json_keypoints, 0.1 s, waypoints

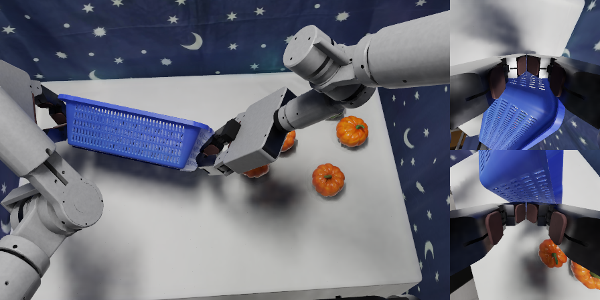R 437 46 129, 13 54 -83, 88 -46 -16, 14. L 536 369 140, 25 -19 -95, 97 8 24, 13. Camera 66 21 1018, 40 -3 -92, -7 -100 0
{"right": {"points": [421.6, -19.2, 228.4, 422.6, 53.5, 131.5, 452.3, 38.1, 126.1]}, "left": {"points": [506.9, 391.5, 254.1, 552.6, 369.9, 144.0, 520.3, 367.2, 136.2]}}

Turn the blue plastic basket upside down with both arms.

{"right": {"points": [423.6, -15.1, 228.8, 424.3, 58.3, 132.5, 454.0, 43.1, 127.0]}, "left": {"points": [505.0, 385.3, 254.3, 550.4, 363.9, 144.1, 518.6, 361.3, 136.4]}}
